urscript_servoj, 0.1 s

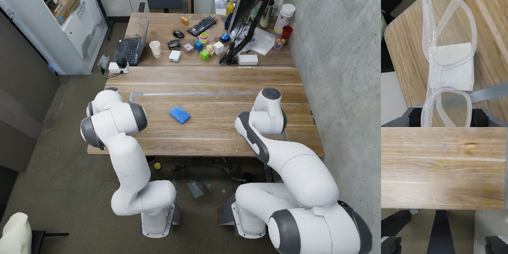R joints 0 -37 1 -159 -1 121 45, 329 -252 296, -2 -3 -100, 1 -100 3, 78. L joints 12 28 15 -122 12 133 -2, 446 518 83, -34 13 -93, 83 -41 -37, 42. Camera -122 47 1192, 46 2 -89, 0 -100 -2
servoj([-0.0087, -0.6482, 0.0190, -2.7766, -0.0197, 2.1076, 0.7893]) # right
rq_move(0) # right
servoj([0.2078, 0.4805, 0.2705, -2.1225, 0.2141, 2.3157, -0.0378]) # left
rq_move(119) # left

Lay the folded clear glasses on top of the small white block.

servoj([0.2161, 0.4777, 0.2807, -2.0895, 0.2151, 2.2506, -0.0266]) # left
rq_move(126) # left
